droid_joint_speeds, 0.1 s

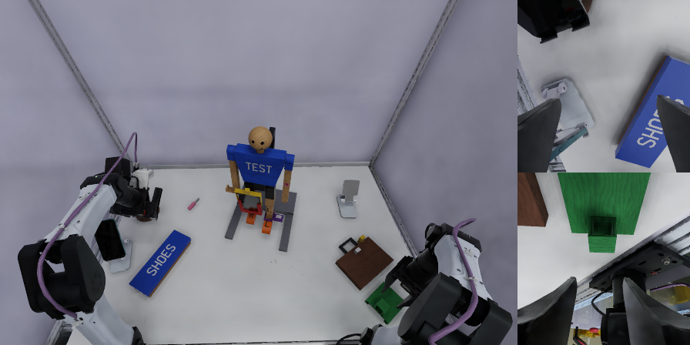R joints -41 83 59 -75 -2 14, 134 -404 101, -8 13 -99, -82 -57 -1, 46. L joints 10 103 88 -50 3 17, 400 378 141, 43 2 -90, -12 -99 -7, 90. Camera -79 -18 836, 69 -1 -72, -2 -100 0

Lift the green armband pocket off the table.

[0.00, 0.00, 0.00, 0.00, 0.00, 0.00, 0.48, 0.13, 0.05, 0.01, 0.42, 0.05, -0.17, 0.00]
